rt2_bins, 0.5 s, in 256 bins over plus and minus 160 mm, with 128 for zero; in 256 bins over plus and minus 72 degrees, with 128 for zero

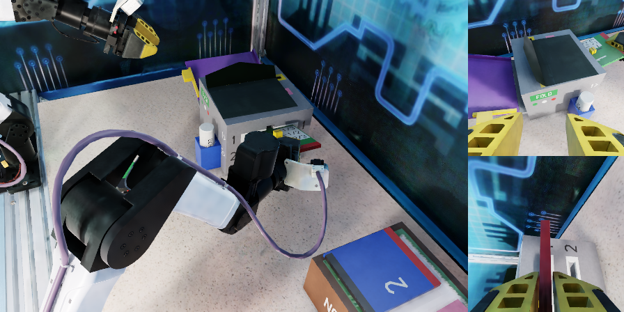R 534 -21 134, 85 51 -16, -2 -27 -96, 8. L 330 267 261, 84 -34 -42, -37 -93 0, 33. Camera 160 -514 658, 32 67 -67, 91 -41 3

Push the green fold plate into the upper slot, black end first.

0 127 130 128 128 128 128 255 128 128 128 128 128 128 161
